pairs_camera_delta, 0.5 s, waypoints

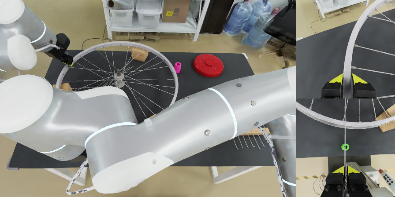R -173 201 559, 6 54 84, 100 -4 -5, 4. L -404 -181 877, 9 27 96, 93 33 -18, 14. Camera 722, 4 -56 -83

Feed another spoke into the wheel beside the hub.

R: position x=-8 y=+3 z=+2 rotation rx=+0.1 ry=+0.0 rz=+0.0 grip=-4 | L: position x=+0 y=+0 z=+0 rotation rx=+0.0 ry=+0.0 rz=-0.1 grip=-14
